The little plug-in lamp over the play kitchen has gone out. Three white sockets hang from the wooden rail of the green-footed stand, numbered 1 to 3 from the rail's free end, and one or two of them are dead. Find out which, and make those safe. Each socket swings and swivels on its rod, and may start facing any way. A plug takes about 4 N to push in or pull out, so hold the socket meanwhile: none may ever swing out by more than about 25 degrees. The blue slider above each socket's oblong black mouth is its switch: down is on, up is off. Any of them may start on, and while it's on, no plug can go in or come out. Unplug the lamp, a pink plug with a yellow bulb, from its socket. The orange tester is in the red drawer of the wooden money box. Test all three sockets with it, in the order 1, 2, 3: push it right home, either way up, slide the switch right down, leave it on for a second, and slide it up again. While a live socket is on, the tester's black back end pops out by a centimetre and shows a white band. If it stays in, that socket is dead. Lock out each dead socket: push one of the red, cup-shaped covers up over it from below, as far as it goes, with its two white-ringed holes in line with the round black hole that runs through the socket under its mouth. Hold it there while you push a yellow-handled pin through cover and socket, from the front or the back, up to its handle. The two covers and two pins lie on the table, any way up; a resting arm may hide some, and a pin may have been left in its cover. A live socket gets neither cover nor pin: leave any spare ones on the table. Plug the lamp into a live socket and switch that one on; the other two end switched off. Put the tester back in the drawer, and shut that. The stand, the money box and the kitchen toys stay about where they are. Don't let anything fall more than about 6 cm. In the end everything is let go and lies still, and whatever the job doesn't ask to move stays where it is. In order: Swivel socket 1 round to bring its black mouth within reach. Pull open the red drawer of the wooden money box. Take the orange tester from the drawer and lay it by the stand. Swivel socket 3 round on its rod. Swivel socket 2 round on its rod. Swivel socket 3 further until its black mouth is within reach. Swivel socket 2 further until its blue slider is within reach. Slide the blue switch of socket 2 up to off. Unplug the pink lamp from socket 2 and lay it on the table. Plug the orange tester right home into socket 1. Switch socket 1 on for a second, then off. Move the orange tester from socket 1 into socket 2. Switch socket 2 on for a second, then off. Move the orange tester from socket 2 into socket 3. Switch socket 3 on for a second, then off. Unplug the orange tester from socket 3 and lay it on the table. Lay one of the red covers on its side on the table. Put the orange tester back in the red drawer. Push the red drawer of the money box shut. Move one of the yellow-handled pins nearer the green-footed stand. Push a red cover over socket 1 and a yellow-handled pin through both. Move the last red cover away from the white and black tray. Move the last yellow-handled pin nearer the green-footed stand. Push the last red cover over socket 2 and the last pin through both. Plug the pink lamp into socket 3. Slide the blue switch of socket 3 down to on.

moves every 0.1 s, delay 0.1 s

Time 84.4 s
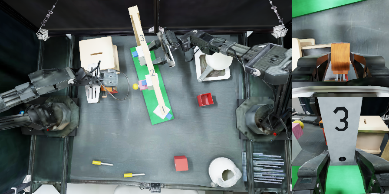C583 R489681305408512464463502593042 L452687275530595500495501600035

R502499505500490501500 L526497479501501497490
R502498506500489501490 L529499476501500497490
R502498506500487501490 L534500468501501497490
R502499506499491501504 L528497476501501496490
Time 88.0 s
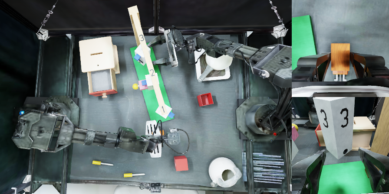C583 R492679308402511482482501598064 L507712225532595507486498599035

R502505490500521499500 L503502491
R502506491500521499500 L503502492
R500505492500520499500 L503502491
R497507492499520498500 L503502492
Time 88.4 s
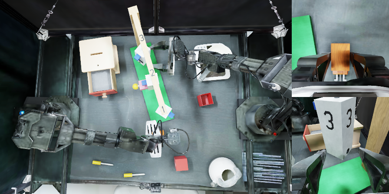C583 R492679307401510509509501600064 L507712225532595507486498599035

R498507493499513498500 L504502491
R502507492500513498500 L503503492
R507506494501517498500 L503502492
R506506493500512498500 L503502492
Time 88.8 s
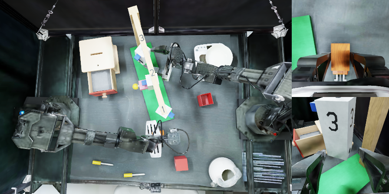C583 R491679307405511530530501595064 L507712225532595507486498599035

R503507490500505498500 L503502492
R503507495 L503502492
R503506497 L503502492
R502506496 L503502492
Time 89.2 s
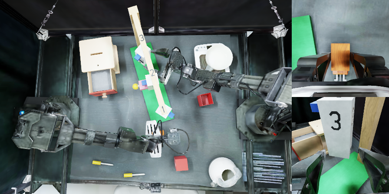C583 R492679306408511538538502592064 L507712225532595507486498599035

R502507496502498498500 L503502492
R502505496 L503502492
R501504498 L504502491
R500504498 L503502492
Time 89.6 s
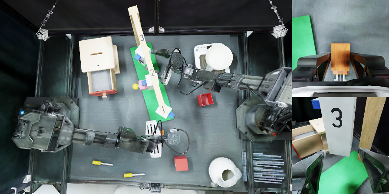C583 R492680305408512537537501593064 L507712225532595507486498599035

R500502499 L503502492
L503502492
R500503500 L503502492
L504502491
L503502492
L503502491
L503502492
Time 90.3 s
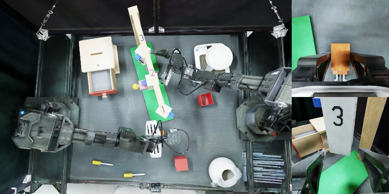C583 R492680305408512537537500593064 L507712225532595507486498599035

L503502491
L503502491
L503502491
L503502491
L503502491
R493498502 L501501495
R487498503 L500499498
R488498502 L500499498499501499522
R492497499 L501499496499501499522
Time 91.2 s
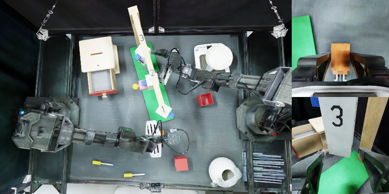C583 R491681305408513537537500593064 L507713225532595506486498599038

R496498499 L502496496499501498514
R497498499 L506490496499501497500
R497498499 L506490496499501497500
R497497499 L506490496499501497500
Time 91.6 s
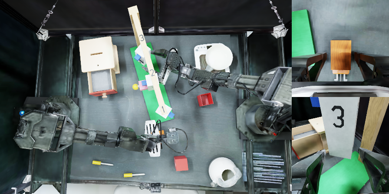C583 R490681306408513537537500593064 L505715225530595506486498599055

R498498499 L506490497499501497500
R499498499500500500471 L505491497499501497500
R499499499500500500471 L504491497
R499499499500500500483 L504492498
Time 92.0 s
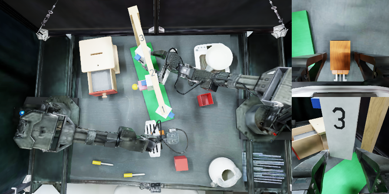C583 R489680305408513537537500593048 L506714224531595505487499599056

R499498500500500501488 L502494499
R499498500500500501488 L502497499
R500499499500500500488 L502498500
R500499499 L501484500
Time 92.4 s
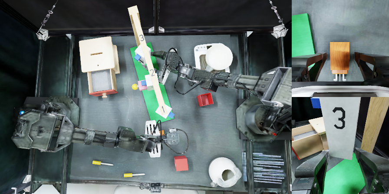C583 R489680305408513537537500593048 L506713224532595505487499599056

R500499500 L501469500
L501469499
L488475502500501496509
L476478505499504493509
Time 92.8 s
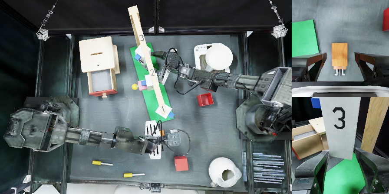C583 R489680305408513537537500593048 L507704224534594505487500599058

L469479506499505492505
R500500500500493500490 L466483508499505489500
R500500500500486500490 L464487512499506487500
R501500502501486500490 L471492511499505489500
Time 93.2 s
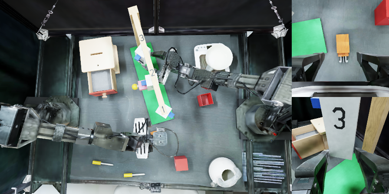C583 R489680305406513530531502595048 L496694226548587500495503600064

R501500502502484500490 L471494515499504488500
R501500502501482501490 L468494520498503486500
R501499502501487501490 L476498517499502489500
R501500503501486501490 L477499520499501488500
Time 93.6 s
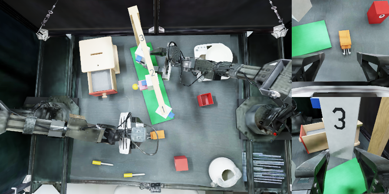C583 R489680305402513512512501599047 L487688231564577495501506600064

R501500503500482500490 L474500525499500486500
R501499503501487501490 L481502520499499490500
R502500504501486500490 L483503524500497490500
R502499505500483501490 L481504528501497487500
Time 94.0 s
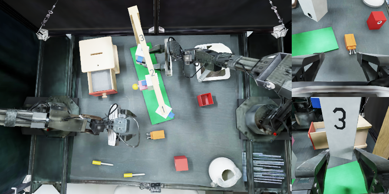C583 R489681304401512496496501600047 L482684237575566494503506600064

R502498505500480501490 L482502538502494484500
R502498505500480501490 L484503542501491484500
R502498507499487500490 L488507529499492490500
R503498507499488500490 L490508530501493491500
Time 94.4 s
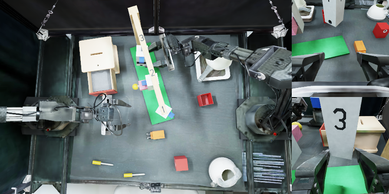C583 R489681303405512472472500596047 L478681248588548499499504600064

R502497507499486501490 L491510534502492491500
R503497508499489501490 L492511531502493493500
R503497509499488500490 L493511534502492493500
R503498509498487500490 L493511536502492491500
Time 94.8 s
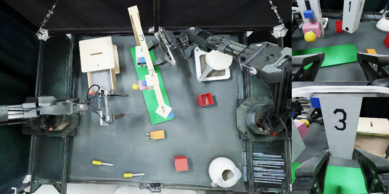C583 R489681303412512453453500588047 L476679260594532509490501600064

R503497510498489500490 L493512533501493493500
R503497511498487500490 L502511531501494492500
R503497512498484500490 L510512531502496492500
R503497512497482500490 L521511524501497495500
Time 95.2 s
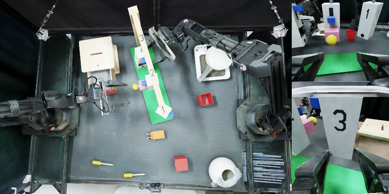C583 R489680302425511435435499576047 L477678272597518516484499599064

R503497513497482499490 L528510517
R503496512497491498518 L535511509
R503496511497498498518 L539512506498500503500
R503497509498502500512 L540512506498500503500
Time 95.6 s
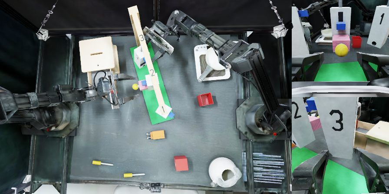C583 R489680303437511423423500564057 L487678277597514518482499598064

R503497508 L540513507499500503500
R502498508 L526513505499500503500
R515498516499510500500 L511513501499500503500
R527498522499517500500 L502513500498500503500
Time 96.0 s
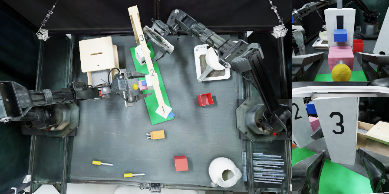C583 R490681305435510425425502566063 L499678279597515518482499598064

R524493520500515500500 L500513500498500503500
R523489502500516501500 L500512500499500503471
R522491483500519501500 L500513500498500503471
R520489471501521500500 L500510500499500502483
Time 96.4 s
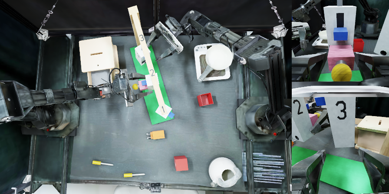C583 R499680308420510441441501580063 L499679279597516518482499598042

R519491469500522499500 L500506499499500501494
R517494468499522499500 L499506499499500501494
R515496466499522500500 L498507500499500502494
R514499466499523500500 L498505499499491502504
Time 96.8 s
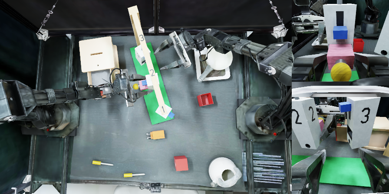C583 R505677298407511465465500594063 L499679279597515518482499598042

R513500466498523499500 L498506499499483502500
R512502467498523499500 L498506497499479501500
R512504466498522499500 L497505498499477501500
R510506467498522499500 L497505498499477501500
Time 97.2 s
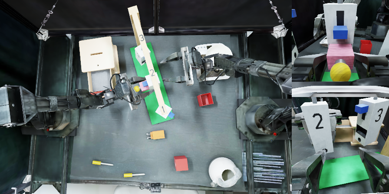C583 R508676288401510493493499600063 L500680279591515540460500592042

R509508469497521499500 L498505497499478501500
R507508478497514498500 L498504498499485501500
R507510481497513498500 L498504498499487501500
R507509485498514498500 L498505499500487502500
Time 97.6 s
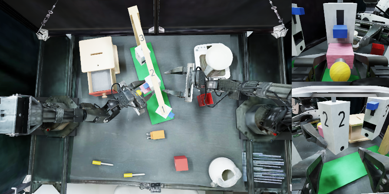C583 R510677280402510514514499599063 L500680279580515558441500581042

R505510480498512498500 L499503499500488501500
R504510482498508498500 L499503498499490501500
R501509490499508498500 L499504498499491502500
R499509495499507498500 L498504499500492502500
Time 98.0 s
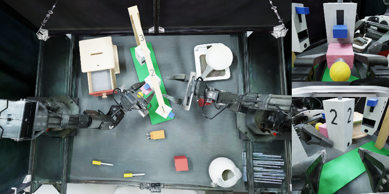C583 R510677276404511525525500597063 L500680279573515567432501573042

R496509495499506498500 L499504499500492502500
R495510495499506498500 L499503498500492501500
R493509495500506498500 L499504498500492501500
R493508495500505498500 L498504498500493502500
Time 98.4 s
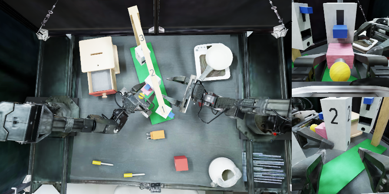C583 R509678275407511534534500594063 L500680279565515574425501566042

R495507495 L498504498500496502500
R498506496 L498504497
R499506498 L499504498
R499506497 L498504498
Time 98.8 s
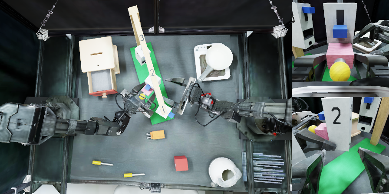C583 R507678275408512538538501592063 L500680279562515577422501562042

R499506497 L498504498
R499507497 L499504498
R499506497 L498504498
R499503497 L498504498
